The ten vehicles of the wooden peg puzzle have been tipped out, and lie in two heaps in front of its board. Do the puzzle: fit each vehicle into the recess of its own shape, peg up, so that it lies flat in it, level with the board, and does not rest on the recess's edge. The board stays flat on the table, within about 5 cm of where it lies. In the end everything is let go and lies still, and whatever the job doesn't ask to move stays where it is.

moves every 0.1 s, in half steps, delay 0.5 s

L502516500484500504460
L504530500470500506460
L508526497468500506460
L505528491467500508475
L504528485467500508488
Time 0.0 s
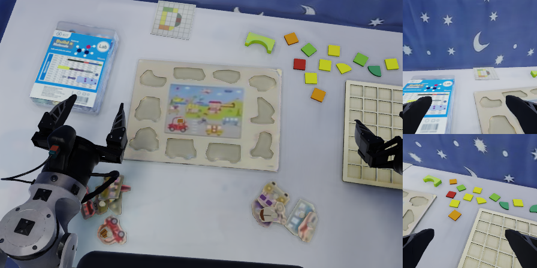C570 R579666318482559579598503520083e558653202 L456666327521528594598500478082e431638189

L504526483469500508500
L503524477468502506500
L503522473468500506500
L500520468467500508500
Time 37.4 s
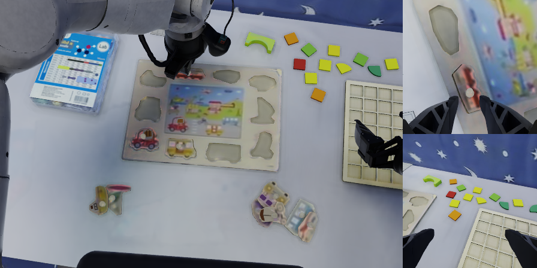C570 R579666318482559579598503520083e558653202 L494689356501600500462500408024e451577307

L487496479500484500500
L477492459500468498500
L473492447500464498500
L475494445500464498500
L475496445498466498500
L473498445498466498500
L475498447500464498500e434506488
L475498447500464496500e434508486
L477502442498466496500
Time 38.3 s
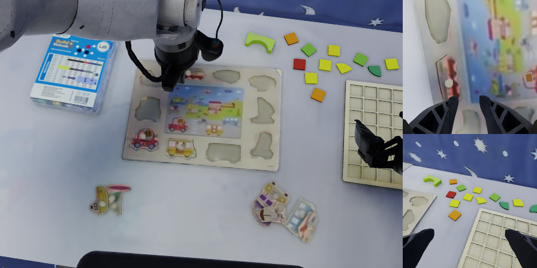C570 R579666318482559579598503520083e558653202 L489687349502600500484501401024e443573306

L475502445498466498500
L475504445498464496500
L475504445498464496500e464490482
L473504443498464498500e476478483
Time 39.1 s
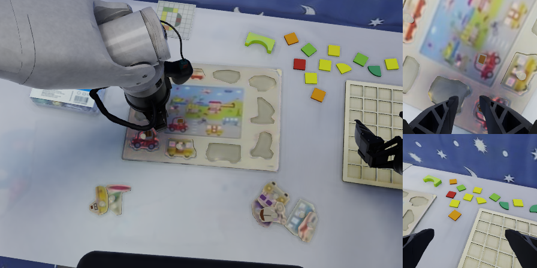C570 R579666318482559579598503520083e558653202 L478686328506600501539498408024e418575300

L471502447496464499500
L471504447496464499500
L471504449498464496500
L471504447498464496500
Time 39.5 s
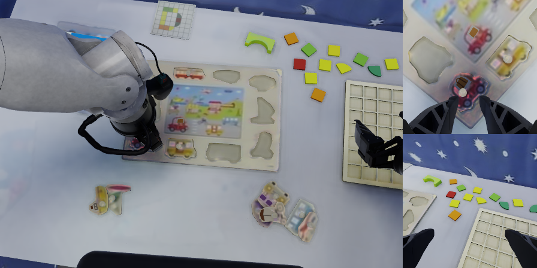C570 R579666318482559579598503520083e558653202 L472687317507600501563497422024e412572296

L469506447496464499500
L471506445496464499500
L471506447496464499500
L473508449496466499500
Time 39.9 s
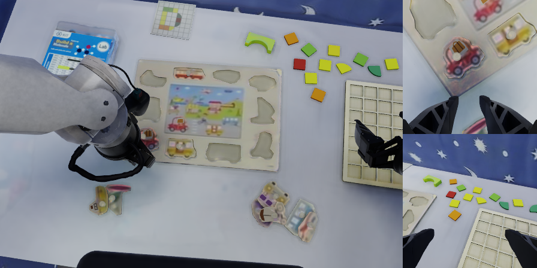C570 R579666318482559579598503520083e558653202 L466687307509600502581494442024e404573290

L479508458498472498500
L482506466498478498500
L490504481498488498500e481516474
L490504485498490500500
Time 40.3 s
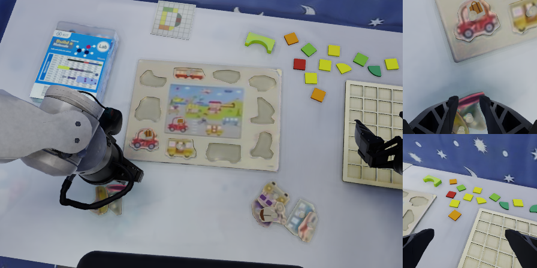C570 R579666318482559579598503520083e558653202 L461688297510599502594491467024e395576282

L490504485498488500500
L490506481498490500500
L490506483498490500500
L490504485500490500500
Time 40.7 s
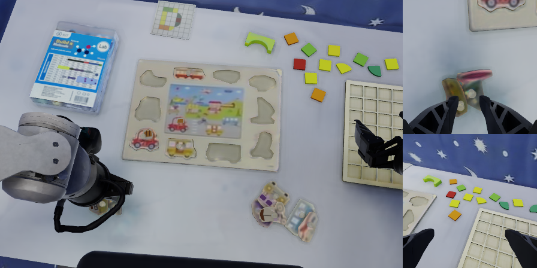C570 R579666318482559579598503520083e558653202 L457689289512599502598489485024e388579274

L490504487500490500500
L492504487498492500500
L493504493
L496502497
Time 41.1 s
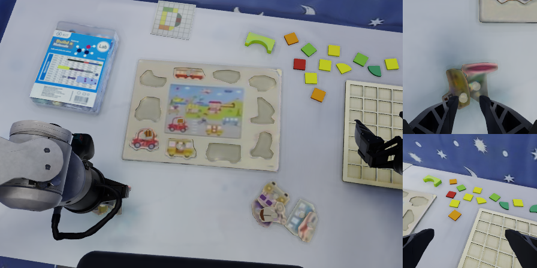C570 R579666318482559579598503520083e558653202 L455690287512599502599488493024e386581270

hold
hold
hold
hold
